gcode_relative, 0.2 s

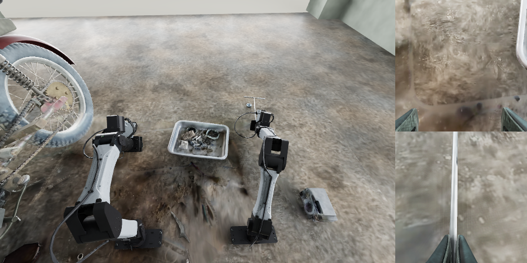R 636 -422 35, 77 -16 -61, -19 -98 1, 7. L 357 283 228, 52 -1 -85, -1 -100 1, 63. Camera -101 -7 892, 62 -2 -78, -3 -100 -1

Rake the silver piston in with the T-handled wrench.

T1 G91 G1 X-11.3 Y5.6 Z-5.5 A0.4 B2.4 C0.2 S0.0
T2 G91 G1 X0.0 Y0.0 Z0.0 A0.0 B0.0 C0.0 S62.7
